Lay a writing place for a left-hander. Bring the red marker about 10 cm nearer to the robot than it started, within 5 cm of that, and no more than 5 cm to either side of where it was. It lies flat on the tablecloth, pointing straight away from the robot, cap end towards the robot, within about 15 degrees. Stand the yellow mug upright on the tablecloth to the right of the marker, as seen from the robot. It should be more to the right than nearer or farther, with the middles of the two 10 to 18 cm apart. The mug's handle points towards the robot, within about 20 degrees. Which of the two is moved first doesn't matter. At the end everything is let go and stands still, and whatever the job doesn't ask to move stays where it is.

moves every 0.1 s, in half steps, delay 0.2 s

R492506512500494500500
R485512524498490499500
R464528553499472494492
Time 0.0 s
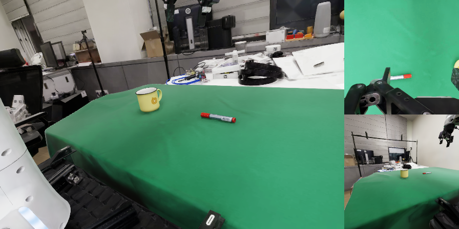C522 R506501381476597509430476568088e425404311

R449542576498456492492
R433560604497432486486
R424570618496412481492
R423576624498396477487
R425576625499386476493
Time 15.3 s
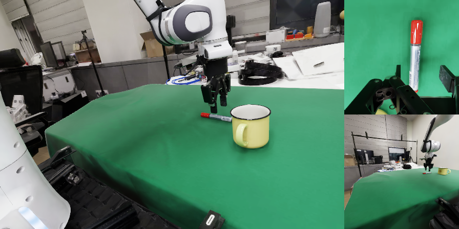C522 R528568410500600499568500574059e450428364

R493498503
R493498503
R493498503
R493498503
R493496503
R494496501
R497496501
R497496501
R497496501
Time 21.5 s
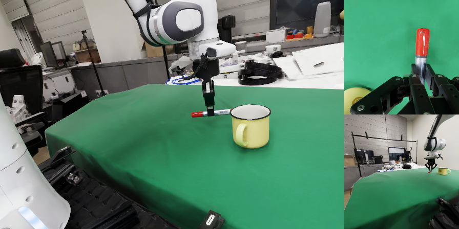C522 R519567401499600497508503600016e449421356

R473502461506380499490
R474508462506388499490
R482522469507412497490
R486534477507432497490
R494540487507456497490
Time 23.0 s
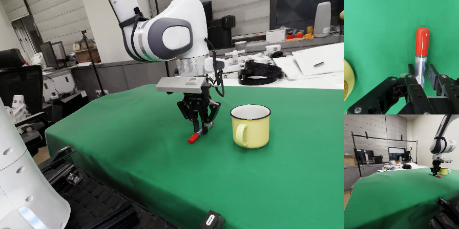C522 R509575389499600498421500561030e453419349

R517482511
R517436511
R515392510
R512354508
R507332507
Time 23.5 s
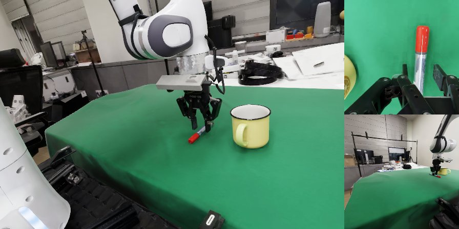C522 R510572390499600498421501561042e451417347

R503342507
R501362503
R499404502
R502436501
R502470504
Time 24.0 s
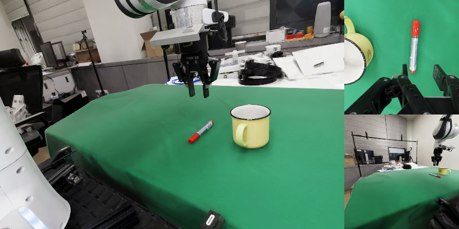C522 R511545390500600499420500560042e439408332

R504490505
R506500506
R507502504
R508502505
R508502505
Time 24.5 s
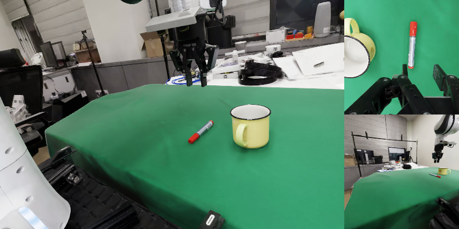C522 R510539390499600500420500560042e436406327

R508502505
R507502507
R507502507
R507502507
R508502505
R508502505
R508502505
R508502505
R508502505
R507502504
R505502503
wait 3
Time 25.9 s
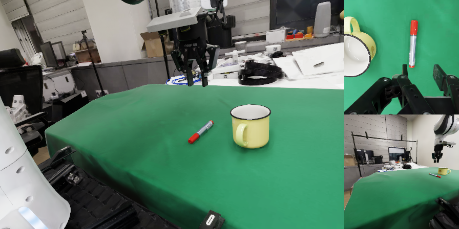C522 R511539391500600499421500561042e436407327

hold
hold
hold
hold
hold
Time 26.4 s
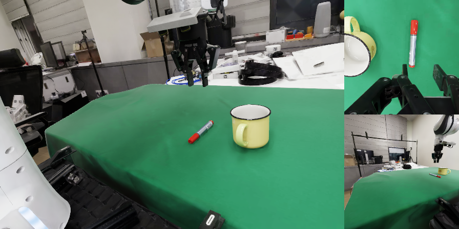C522 R511539391500600499421500561042e436407327

done
